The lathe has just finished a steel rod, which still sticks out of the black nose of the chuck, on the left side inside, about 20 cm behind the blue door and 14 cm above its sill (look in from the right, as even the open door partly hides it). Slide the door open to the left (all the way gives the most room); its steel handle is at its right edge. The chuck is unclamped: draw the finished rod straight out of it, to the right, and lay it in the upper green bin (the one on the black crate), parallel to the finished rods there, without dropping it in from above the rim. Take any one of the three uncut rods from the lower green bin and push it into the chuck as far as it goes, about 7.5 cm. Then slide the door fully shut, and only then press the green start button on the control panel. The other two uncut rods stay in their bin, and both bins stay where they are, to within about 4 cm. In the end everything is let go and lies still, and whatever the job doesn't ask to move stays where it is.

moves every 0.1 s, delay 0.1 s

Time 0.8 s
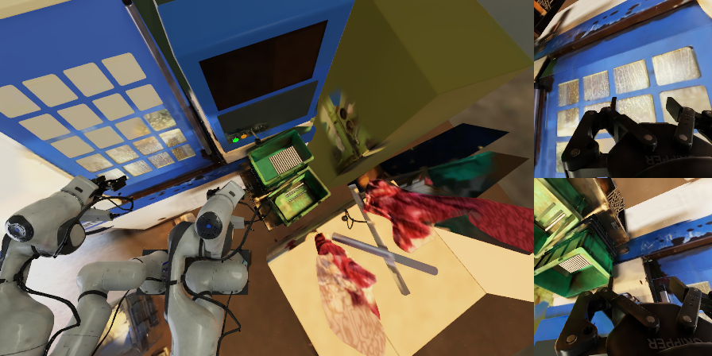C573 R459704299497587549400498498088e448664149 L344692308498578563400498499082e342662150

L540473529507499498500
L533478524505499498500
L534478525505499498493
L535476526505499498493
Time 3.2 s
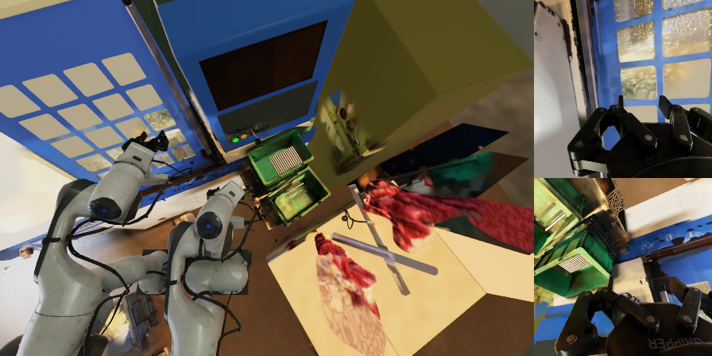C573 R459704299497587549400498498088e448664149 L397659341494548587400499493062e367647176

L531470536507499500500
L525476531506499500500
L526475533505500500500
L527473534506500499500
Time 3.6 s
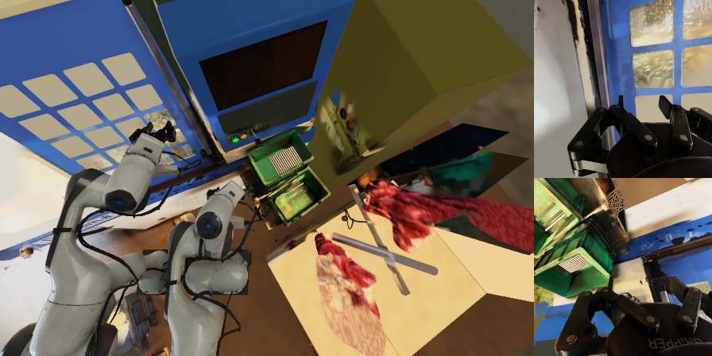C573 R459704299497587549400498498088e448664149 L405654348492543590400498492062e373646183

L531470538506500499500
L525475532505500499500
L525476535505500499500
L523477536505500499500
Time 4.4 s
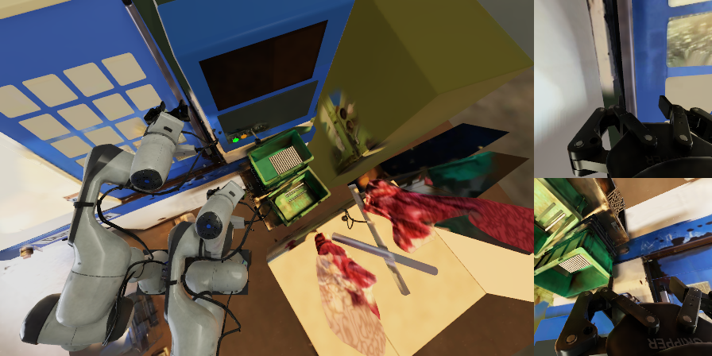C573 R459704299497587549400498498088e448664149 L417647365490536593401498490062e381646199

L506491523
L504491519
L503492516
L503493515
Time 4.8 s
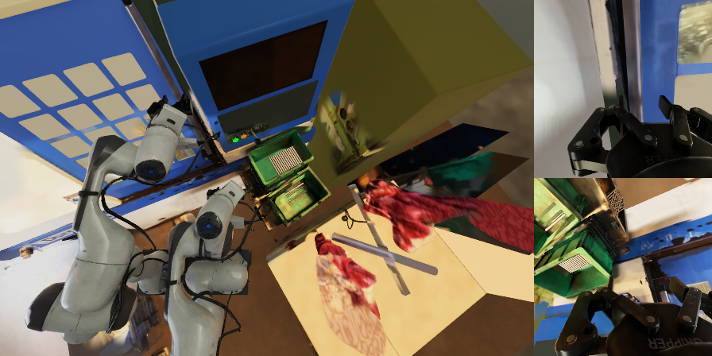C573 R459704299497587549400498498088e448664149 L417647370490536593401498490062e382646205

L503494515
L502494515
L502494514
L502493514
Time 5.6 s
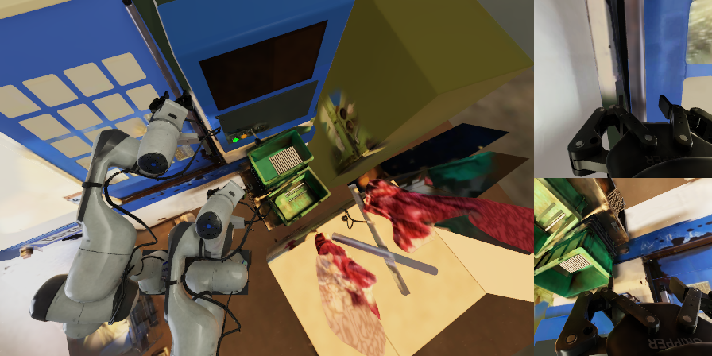C573 R459704299497587549400498498088e448664149 L417648375490536593401499490062e382646209

L503491504
L503491504
L502491504
L502491504
L502491505
L502491504
L502491505
L502492504
L502492504
L502492504
L502491504502501499479
L501491504502501499479
L501492504501501499471
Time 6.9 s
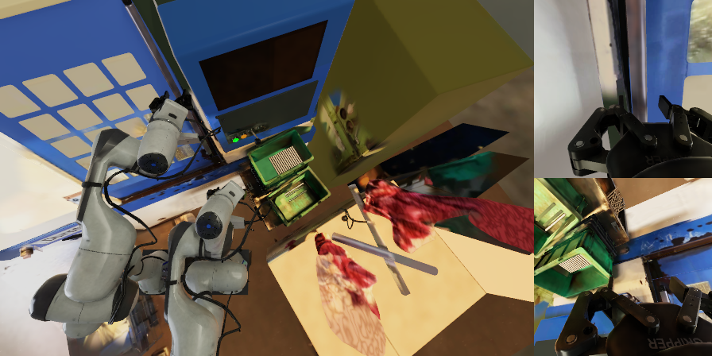C573 R459704299497587549400498498088e448664149 L417648375490535593400499490054e382646209

L501494503501501499486
L501494503501501499484
L501495503501501499492
L496494501501501500486
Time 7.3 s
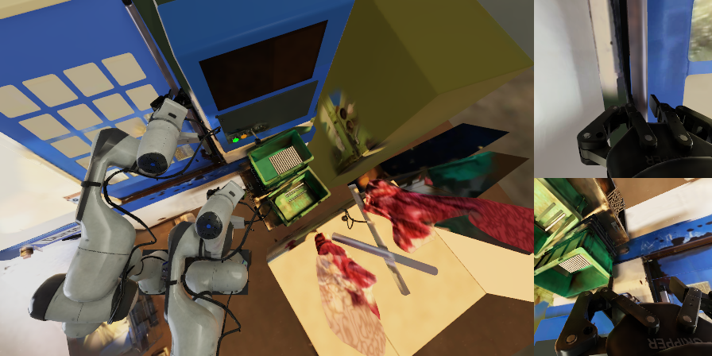C573 R459704299497587549400498498088e448664149 L418647375491535593400499491028e381645209

L488495499500500500493
R499499499500501499500 L475495494500500500485
R497498499500503498500 L462494489500500500485
R495496498500505497500 L450494484500500501475
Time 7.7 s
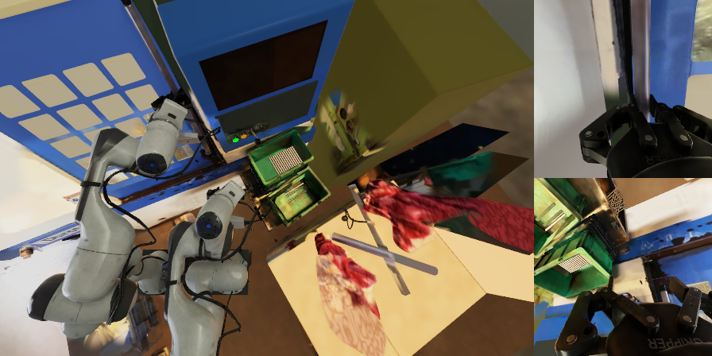C573 R459704299497587549400498498088e448664149 L417647374492535593400501492025e380645208

R493494496500508495500 L442494480500500501476
R493492495500510494500 L439494479500499501476
R493489492500513493491 L439494479
R493486490500515492491 L440494479
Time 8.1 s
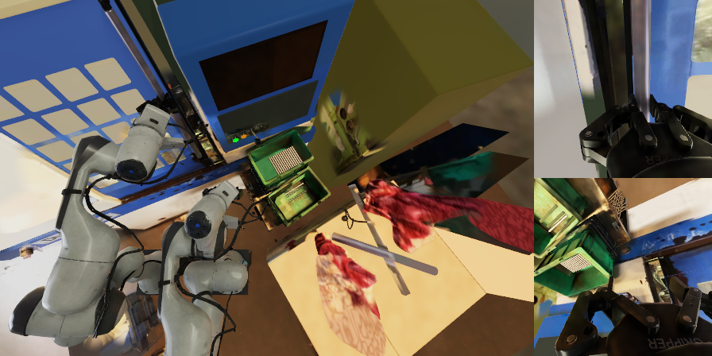C573 R455703299504587548400502504088e445664149 L403647369493536593400501492025e374642201

R492483488500516491491 L440494479
R496483489500513492500 L449494483
R496482489500513491495 L446494481502498502490
R496482489501514491495 L442494480502498503490
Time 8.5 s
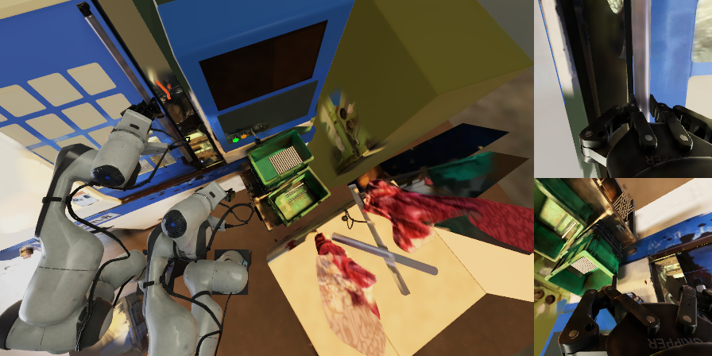C573 R451701298514587546401509514079e440664149 L394647365494537593400502493025e369641196

R494481489501516490495 L436494477502497503490
R496483490501514492500 L441494479502497503490
R495486494501514493500 L437494477502496503490
R494489498501514494500 L433494476502496503490
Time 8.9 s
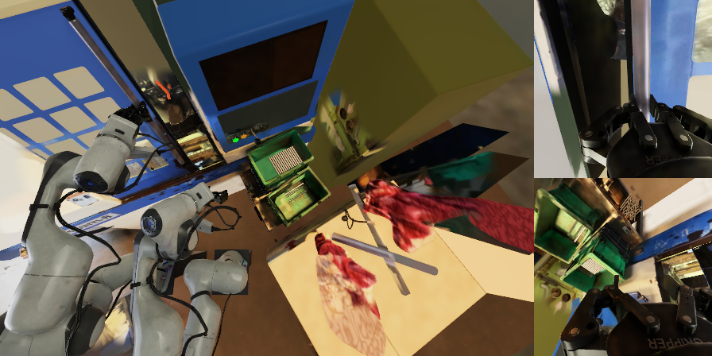C573 R447699296525586544404516525074e434665149 L385647361496536593400502495025e365641192

R491491501501515494500 L429494474502496503490
R492492502500513495500 L437494477502496503490
R489497510500512498493 L435494476502496503490
R486502518500512500493 L433494475501496502490
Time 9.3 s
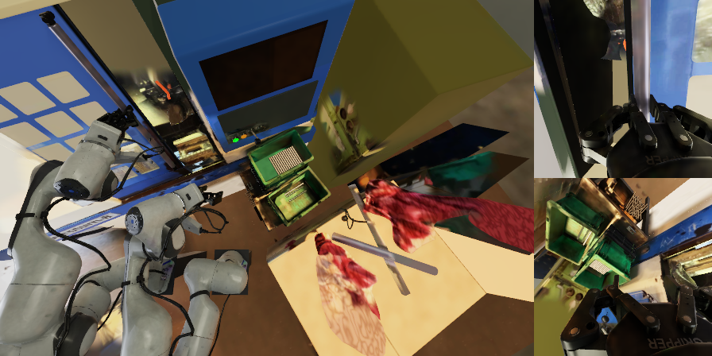C573 R444698296535584541409520536074e428664151 L373647356495536593400501494025e360641186

R481507524500513502494 L430494474501497502490
R483506522500511503500 L439494477501497502490
R480510528500510505500 L437494476501497502490
R477513532501510506500 L436494475502497502490
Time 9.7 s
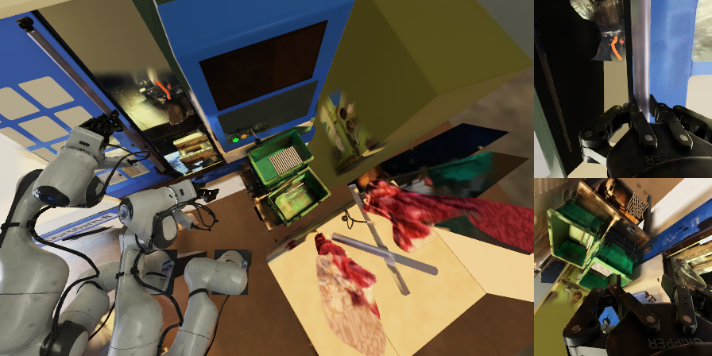C573 R440701300539584538413521544068e425661156 L362647352494536593400501494025e355642181

R473517537501511508500 L434494474502497502490
R478513531501509507500 L442494478502498502490
R477514532501510507500 L441494477502498502490
R476515534501510507500 L441494477502498502490
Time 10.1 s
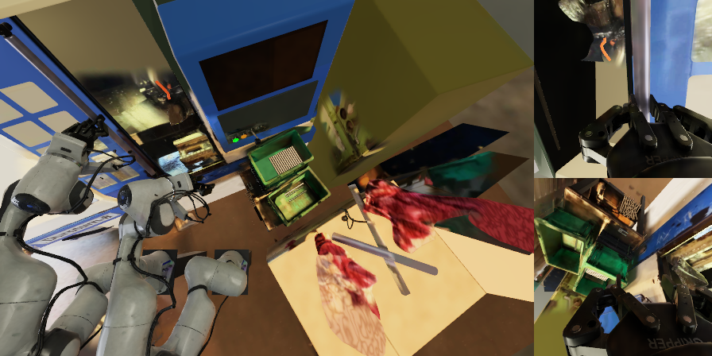C573 R433708309539585535416516552068e421654166 L350647347494536593400501493025e350643176

R472517537502511508500 L440494476
R476513531501509507500 L449494480
R476514532501509507494 L450494480
R475515534501510508494 L451494480
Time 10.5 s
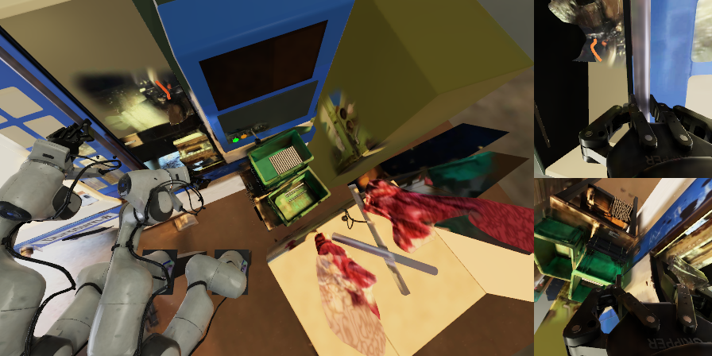C573 R427714316538587532420512559067e419649176 L339647343493535593400501492025e346645172

R471518538502511508494 L451494480
R476514532501509507500 L458494483
R475515533501509508500 L460494484
R475515535501510508500 L462494485
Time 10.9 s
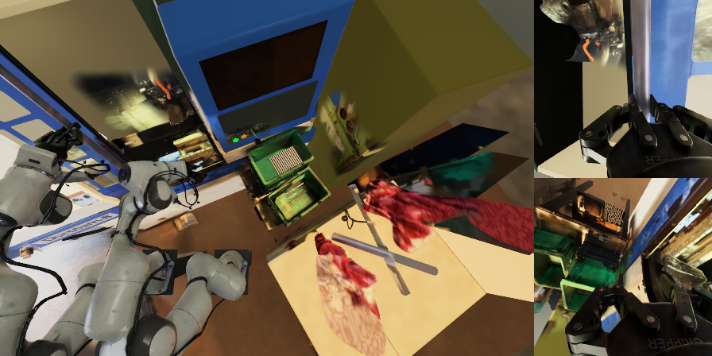C573 R420719323536588530424509565062e417645186 L332647340493535593400501492025e343646169

R472517538502511508500 L464494485
R477513532502509507500 L468494487
R476513533502509507500 L469494487
R475512535502509508500 L469494487
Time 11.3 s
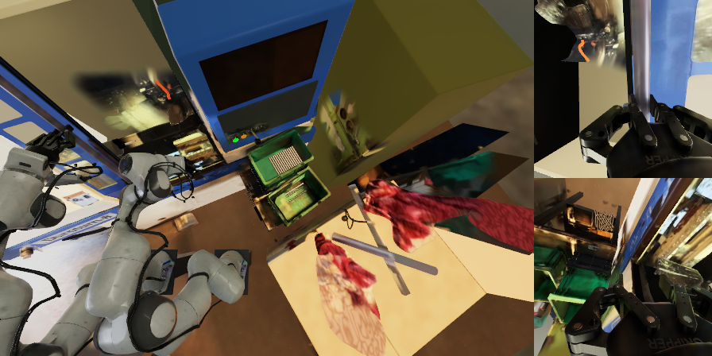C573 R413725331532590528430503571062e417642198 L327647338492535593400501492025e341647167

R472513536502509508500 L469494487
R466512537502509512500 L470494487
R462510537502508515500 L470494487
R466505532502506514500 L472494488
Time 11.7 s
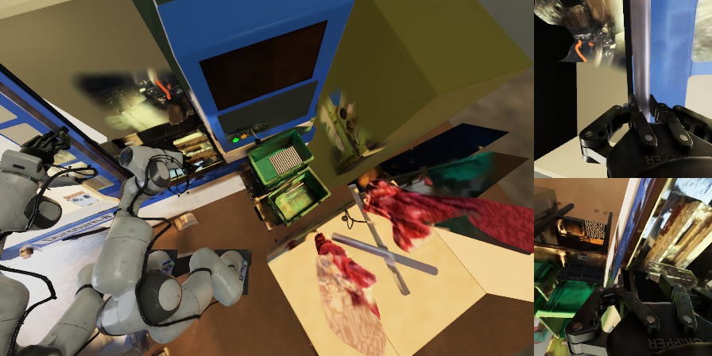C573 R403731340526593527437495577062e420640211 L323647336492535593400500492025e339648166

R462501528502505517500 L474494489
R458499526502504520500 L476494490
R463497521502503518500 L479494491
R461497520502503519500 L481494491
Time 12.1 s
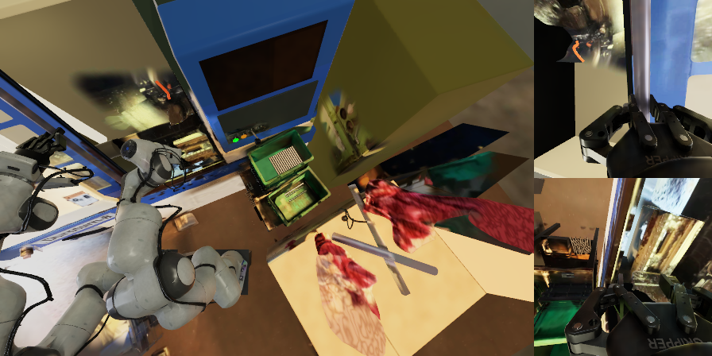C573 R394733345513595528440486579062e427638220 L320647335492535593400500491025e338649165

R458496520502503521500 L482494492
R463495518502503518500 L483494492
R459495518501503521500 L485494493501500501514
R456496519501502523500 L486494494501500501514
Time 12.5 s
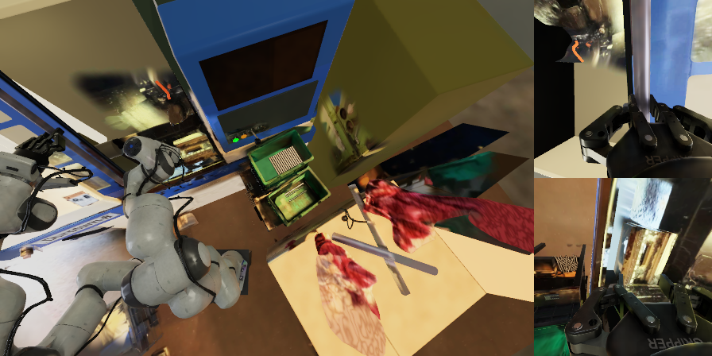C573 R382733350496595530446473580062e438638230 L320647335492535593400500491025e338649165

R460496516501502520500 L487494494501500501514
R460498515500502520500 L488494494501500501508
R463498514501502518500 L493494495
R466496514501502516500 L494494495
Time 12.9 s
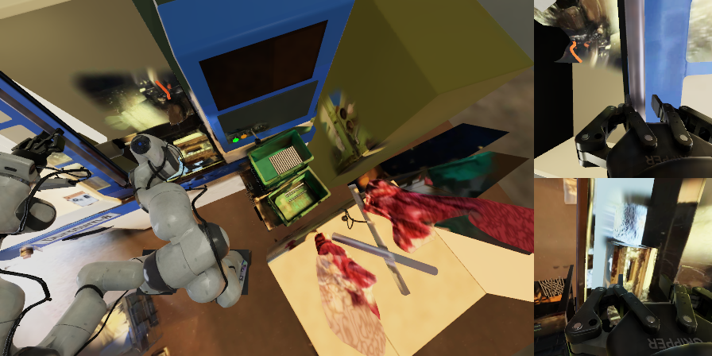C573 R372734353479593531453463580062e447640238 L318647335492535593400500491039e338649165

R473496512501502512500 L494493495
R478496512501502510500 L494493495
R481495511501502509500 L494493495
R483495511501502508500 L494493495
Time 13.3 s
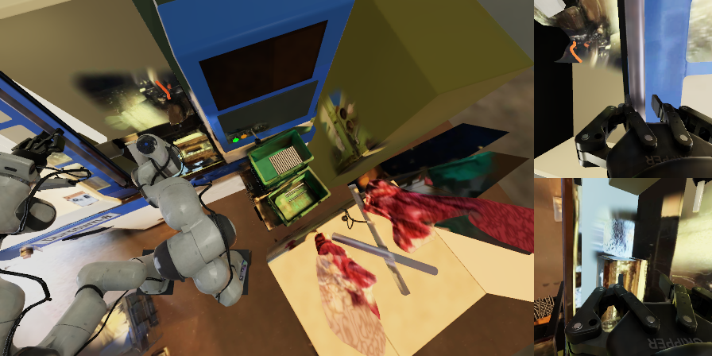C573 R364734355468589531458457580062e451642244 L318647335492535593400500491039e338649165

R485495510501502507500 L494493495
R486495510501502506500 L494494495
R489495509501502505500 L494494495
R489495508501502505500 L494494495
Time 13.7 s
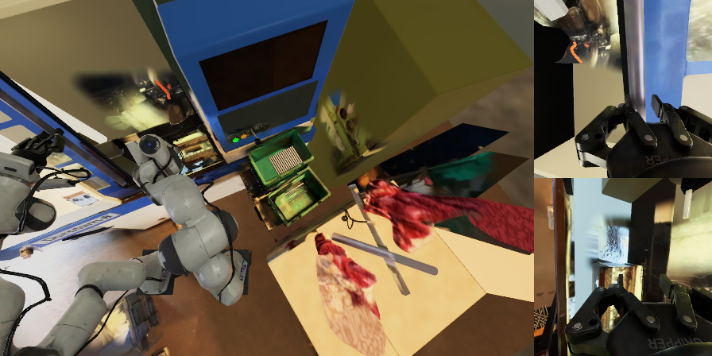C573 R360734356462587532461454580062e452644247 L318647335492535593400499492039e338649165

R489495508501502505500 L494494495
R490495508501502504500 L494494495
R493496507501502503500 L494494495
R495495507 L495495495
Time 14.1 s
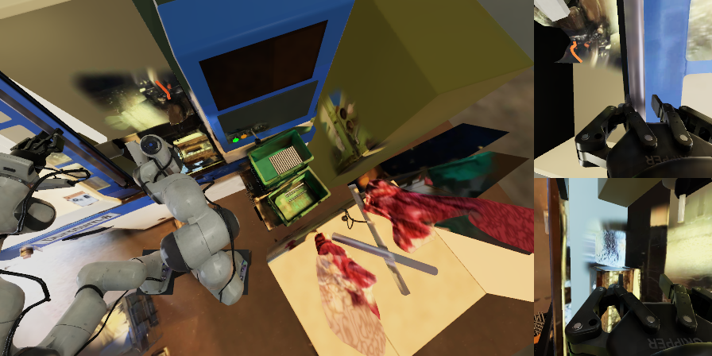C573 R358734357459585532463452580062e453645249 L318646334492535593400499492039e338649165

R497495506 L496496496
R497495506 L498498498
R497495506
R497495506
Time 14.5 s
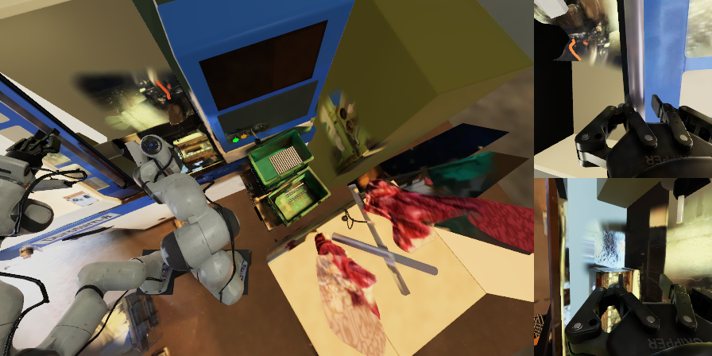C573 R358734357459585532464452580062e453645250 L317645334492534594400499491039e338649164

R498495506
R498495506
R498496505
R498497504
